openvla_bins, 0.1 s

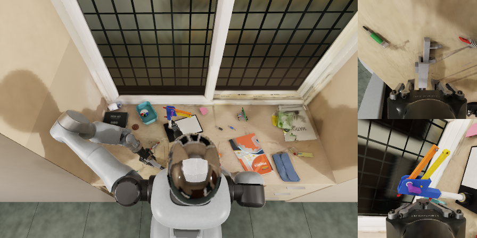R -39 12 1208, -27 -55 79, 37 69 61, 0. L -161 284 1300, 47 62 63, 46 -78 43, 37. Camera 1309, -2 -50 -86

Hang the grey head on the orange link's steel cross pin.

128 128 128 128 128 128 0 130 129 131 128 129 128 94
